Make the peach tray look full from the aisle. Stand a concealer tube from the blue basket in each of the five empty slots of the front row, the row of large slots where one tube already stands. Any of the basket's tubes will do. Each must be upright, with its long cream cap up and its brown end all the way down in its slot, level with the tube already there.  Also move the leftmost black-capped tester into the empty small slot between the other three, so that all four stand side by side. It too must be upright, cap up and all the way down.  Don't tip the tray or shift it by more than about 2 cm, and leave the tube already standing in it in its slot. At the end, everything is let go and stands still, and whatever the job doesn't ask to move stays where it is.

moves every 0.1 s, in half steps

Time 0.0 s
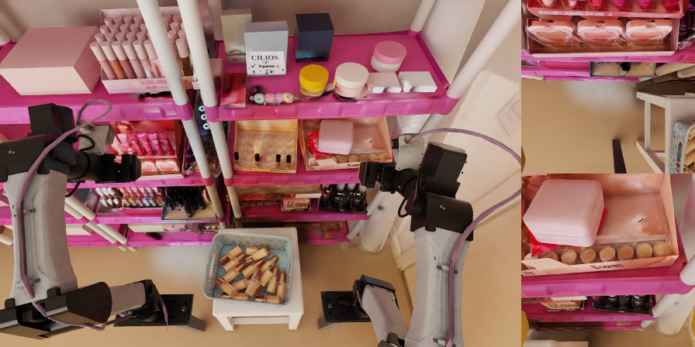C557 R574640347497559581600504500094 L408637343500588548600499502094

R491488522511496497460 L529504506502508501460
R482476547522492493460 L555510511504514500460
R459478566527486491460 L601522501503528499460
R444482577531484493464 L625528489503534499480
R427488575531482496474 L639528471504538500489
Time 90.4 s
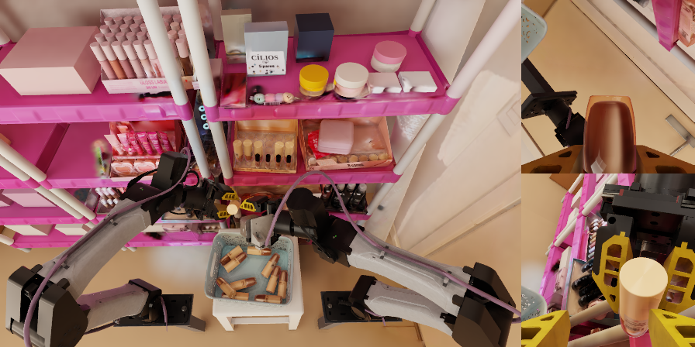C557 R484658320411534531500433574045 L481662332585551511531433568026

R494458512507506513500
R493460510505504512500
R493460510506504510500
R494464508504504509500
R495474504503502506500
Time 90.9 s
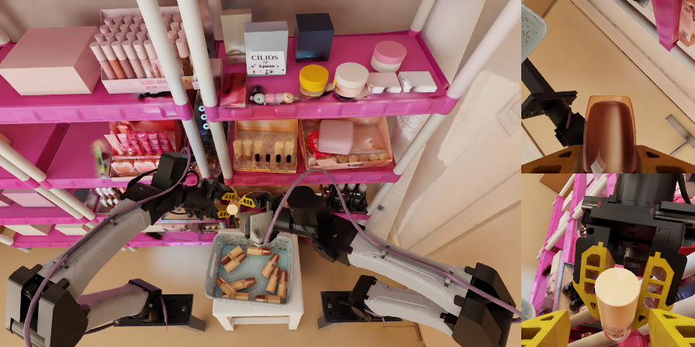C557 R483653322410530533505432573045 L481662332585551511531433568026

R497488501
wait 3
R493498501502500501500
R485494503503500504500
R475496505
R468500506500500500500
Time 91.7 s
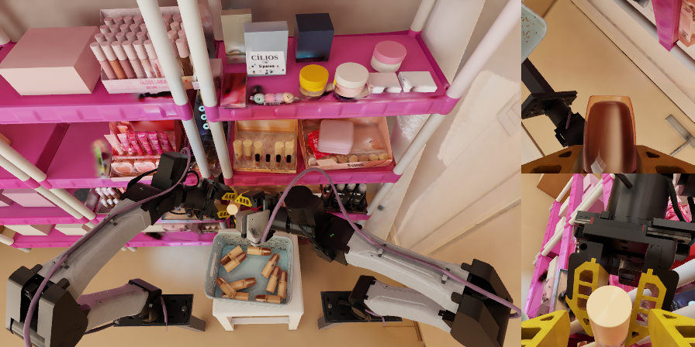C557 R480652322410528533505431572045 L481662332585551511531433568026

R469502507
R475502505
R487504504500502500491
R494504503500502500491
R497502505500502500494
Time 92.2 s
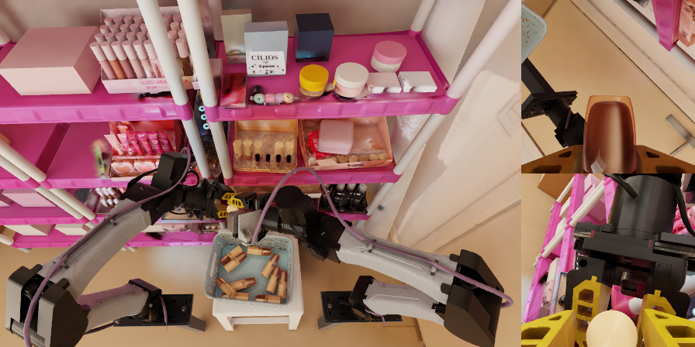C557 R477652322410528533505431572037 L481662332585551511531433568026

R498502504
R498502504
hold
R499502502500500500477
R500500500500500500477
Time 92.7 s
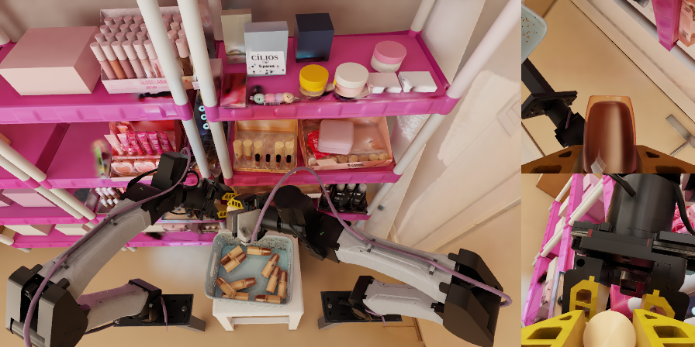C557 R476652322410528533505431572027 L481662332585551511531433568026

R500500500500500500487
R500500500500500500487
R500500500500500500487
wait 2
L500500500501500498519
L500500500501500498519
L500500500500500500514
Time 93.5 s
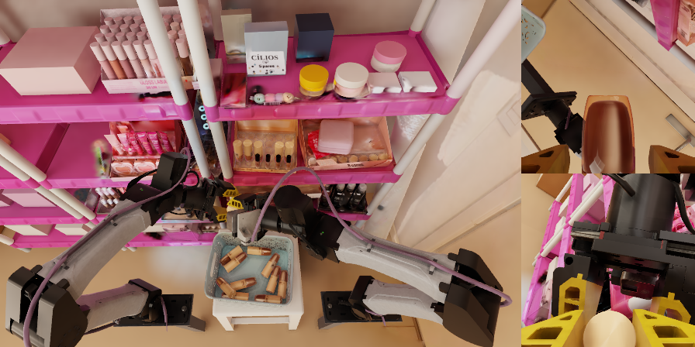C557 R476652322410528533505431572027 L481662332585551512531433567044

hold
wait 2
R512496502501504503490 L482494495497502501500
R526490507501506507490 L464486490499504502500
R543478522499518515490 L449478485507506508500
R555472538499530524490 L441468483517508511500
